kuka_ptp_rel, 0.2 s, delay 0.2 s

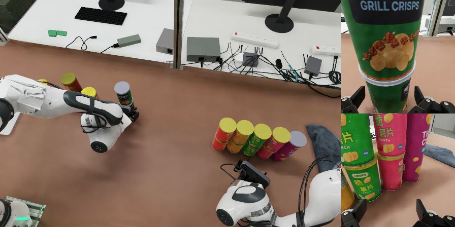R joints -57 58 69 -165 -140 76 146, 416 -475 62, 76 -46 -47, -51 -86 0, 88. L joints -10 41 -25 -116 133 131 -146, 619 194 42, 88 -1 -48, -1 -100 1, 88. Camera 34 -155 1083, 49 10 -86, 20 -98 0

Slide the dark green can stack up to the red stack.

R: GRIP(88.2)
